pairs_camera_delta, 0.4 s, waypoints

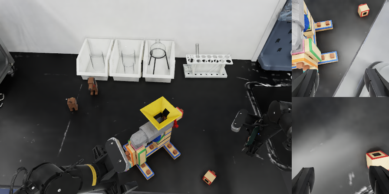R 365 160 746, -2 55 84, 54 -70 47, 58. L -50 203 560, 58 21 78, 46 72 -53, 51. Camera 766, 0 -65 -76

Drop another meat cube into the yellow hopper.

R: position x=-1 y=+13 z=-5 rotation rx=-3.3 ry=-0.8 rz=-0.6 grip=-1 | L: position x=+6 y=-16 z=-1 rotation rx=+3.0 ry=+0.9 rz=-2.3 grip=+1
